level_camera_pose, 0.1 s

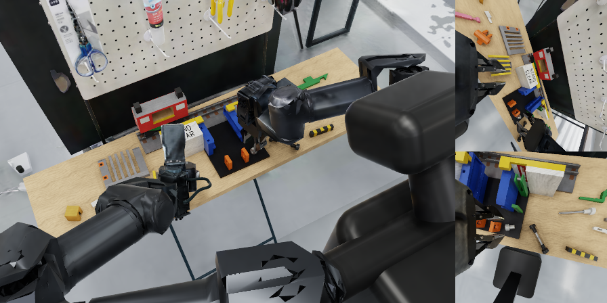R 72 915 654, -1 100 0, 66 1 -75, 34. L -113 837 519, -6 71 70, 100 0 8, 24. Camera 1080, 0 83 56, 100 0 0
R518729413499600500566501425034 L472709380494571570600500508024

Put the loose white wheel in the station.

R518732413500600500568500427034 L472709380494571570600500508026
